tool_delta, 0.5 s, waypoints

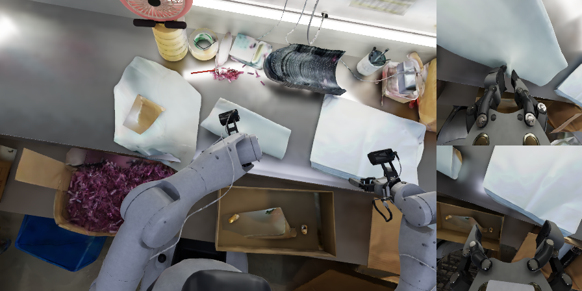R 562 892 69, -9 91 41, 98 0 21, 120. L 146 981 211, 12 93 34, 93 -22 28, 8. Camera 1071, 6 98 19, 100 -6 0

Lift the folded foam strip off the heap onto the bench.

R500500500500500500501 L492494528502499501492
